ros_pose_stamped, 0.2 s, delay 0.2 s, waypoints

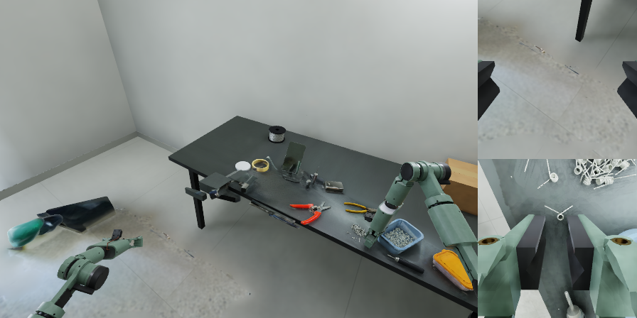R 614 -484 27, 0 1 -100, 61 -79 -1, 15. L 670 449 -32, 74 0 -67, 0 -100 0, 75. Base. Camera 103 1 767, 82 0 -58, 0 -100 0
right_pose: {position: {x: 0.6142, y: -0.4840, z: 0.0273}, orientation: {x: -0.947, y: -0.321, z: -0.002, w: 0.003}}
right_gripper: {position: 0.0151}
left_pose: {position: {x: 0.6704, y: 0.4494, z: -0.0323}, orientation: {x: 0.913, y: -0.001, z: 0.407, w: 0.001}}
left_gripper: {position: 0.0754}
base: {forward: 0.0000, left: 0.0000, turn_left: 0.000}

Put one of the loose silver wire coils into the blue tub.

right_pose: {position: {x: 0.6137, y: -0.4840, z: 0.0222}, orientation: {x: -0.948, y: -0.318, z: -0.001, w: 0.001}}
right_gripper: {position: 0.0174}
left_pose: {position: {x: 0.6707, y: 0.4499, z: -0.0325}, orientation: {x: 0.913, y: 0.000, z: 0.407, w: 0.001}}
base: {forward: 0.0000, left: 0.0000, turn_left: 0.001}
